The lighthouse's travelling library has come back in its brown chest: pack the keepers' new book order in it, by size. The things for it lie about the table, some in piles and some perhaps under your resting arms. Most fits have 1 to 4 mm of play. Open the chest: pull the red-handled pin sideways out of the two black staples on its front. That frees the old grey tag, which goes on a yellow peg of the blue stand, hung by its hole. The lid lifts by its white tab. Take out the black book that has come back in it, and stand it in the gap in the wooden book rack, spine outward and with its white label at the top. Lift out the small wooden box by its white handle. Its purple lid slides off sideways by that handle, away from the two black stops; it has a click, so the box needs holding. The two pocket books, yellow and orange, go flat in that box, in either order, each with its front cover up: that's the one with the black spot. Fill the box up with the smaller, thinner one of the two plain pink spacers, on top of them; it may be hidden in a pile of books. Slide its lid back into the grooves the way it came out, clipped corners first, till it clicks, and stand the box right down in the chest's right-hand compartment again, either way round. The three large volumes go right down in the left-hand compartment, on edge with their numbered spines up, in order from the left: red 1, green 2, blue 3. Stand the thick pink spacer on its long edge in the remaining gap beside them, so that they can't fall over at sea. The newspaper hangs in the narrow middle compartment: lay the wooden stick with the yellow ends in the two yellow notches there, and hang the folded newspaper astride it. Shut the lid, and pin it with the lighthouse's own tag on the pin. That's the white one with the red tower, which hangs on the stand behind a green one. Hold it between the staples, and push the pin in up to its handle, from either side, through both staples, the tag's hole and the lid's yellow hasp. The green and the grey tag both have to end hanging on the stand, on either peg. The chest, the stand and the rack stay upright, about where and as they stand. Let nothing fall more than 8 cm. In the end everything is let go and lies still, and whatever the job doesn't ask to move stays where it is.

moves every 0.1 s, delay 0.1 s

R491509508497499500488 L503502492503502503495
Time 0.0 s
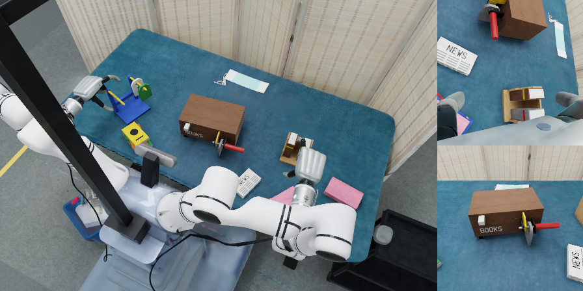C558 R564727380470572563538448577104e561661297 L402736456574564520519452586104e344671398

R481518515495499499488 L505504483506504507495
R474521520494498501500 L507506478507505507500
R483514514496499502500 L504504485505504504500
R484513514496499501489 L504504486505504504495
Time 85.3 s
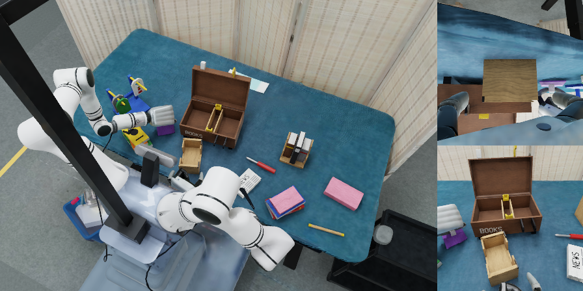C558 R474772389507550586400500508097e536713302 L445782458494594535598499519017e394684426

L500503497
L500502497
L500502497
L500502498
L500501498
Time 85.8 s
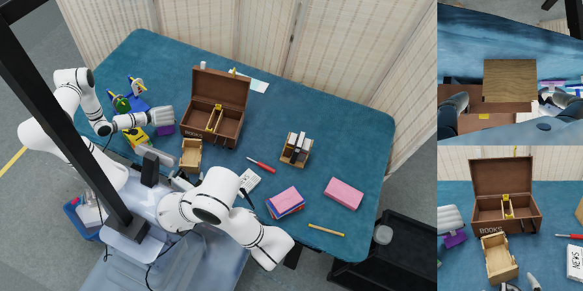C558 R474772389507550586400500508097e536713302 L445783458494594534598499519017e394684426

hold
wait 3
R513500494500501501500 L500500500500500500525
R527500488500502503500 L500500500500500500525
R525501489500502503500 L500500500500500500515
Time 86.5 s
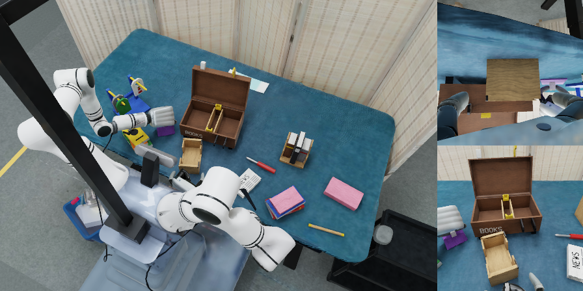C558 R478772387507550586400498509097e537712301 L445783457494594534598499519027e394684426

R525500490 L500500500500500500505
R529499487
R525501490
R524500490500500498500 L501489496
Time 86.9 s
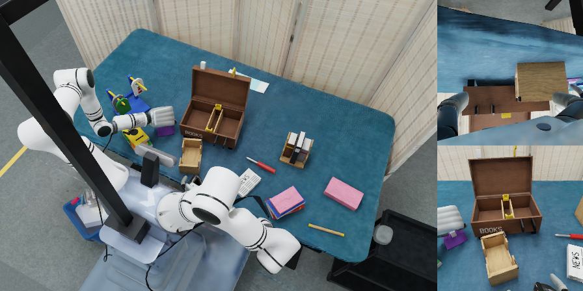C558 R488773382507550586401497510097e540710299 L445783457494594534598499519029e394683426

R528499487500498497500 L502477492
R525500490500499497500 L503479495
R510499496 L499480497497496498514
L494477496495493498514
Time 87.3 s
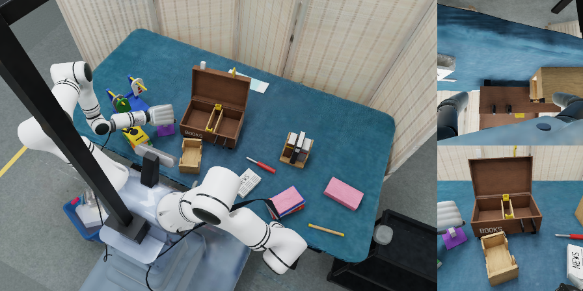C558 R496773379507550586400500509097e542707299 L445776454494595532598500521034e392677428

L485477492494489497518
L476482486492486496514
L480490489493490497508
L480490490494490497512
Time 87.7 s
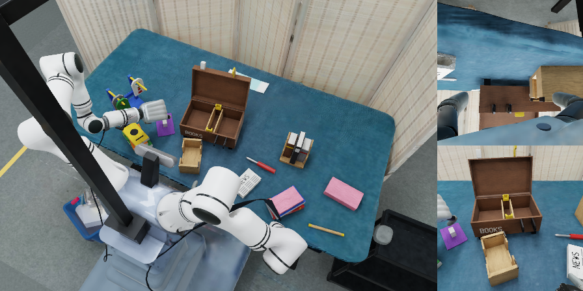C558 R496772379507550586400500509097e542707299 L438769450493597521594499535049e387671428

L475487486493487496511
L479490489494489497507
L480493489495490497515
L478494486494489496515
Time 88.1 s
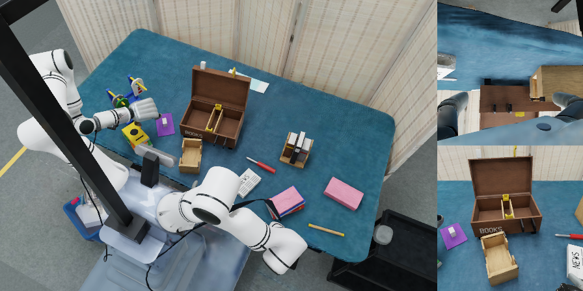C558 R496772379507550586400500509097e542707299 L429765445496599512587498549063e381668427

L478495487494490497509
L484500490496492498519
L488504491497493498518
L490506491497494498510
